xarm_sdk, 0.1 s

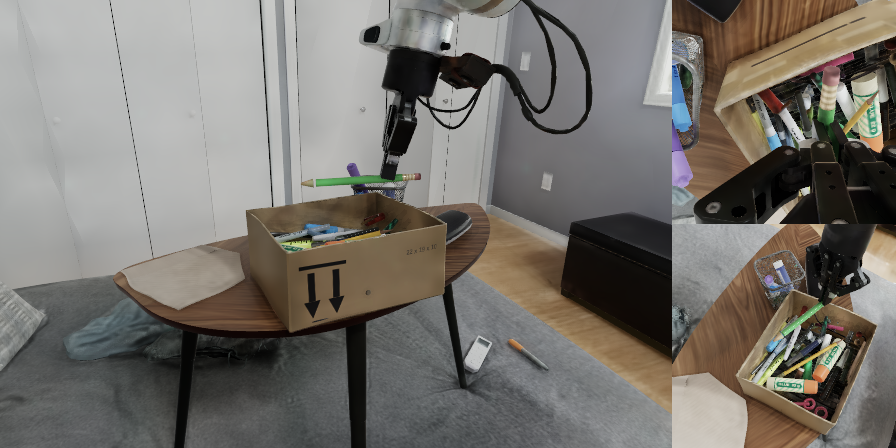R 582 180 162, 5 24 -97, -87 48 7, 7. Camera 36 595 309, 82 -48 -32, -52 -86 -4
arm.set_servo_cartesian([582.3, 180.1, 162.0, 175.6, 13.4, -120.0])
arm.set_gripper_position(66)

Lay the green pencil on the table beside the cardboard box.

arm.set_servo_cartesian([545.4, 138.1, 161.2, 175.5, 13.5, -135.0])
arm.set_gripper_position(3)
